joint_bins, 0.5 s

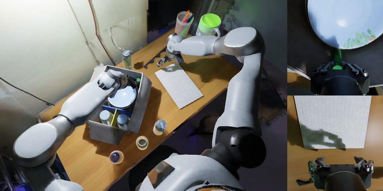R joints -145 -37 66 70 -50 35 -12, 553 -510 40, 26 -5 -96, 17 99 0, 92. L joints -24 -84 88 -71 94 -25 -17, 515 -245 136, 8 -61 -79, 99 12 1, 25. Camera 147 11 963, 30 -25 -92, -63 -77 0

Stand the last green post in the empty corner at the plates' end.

128 128 128 128 128 128 128 231 141 128 120 134 141 126 127 0
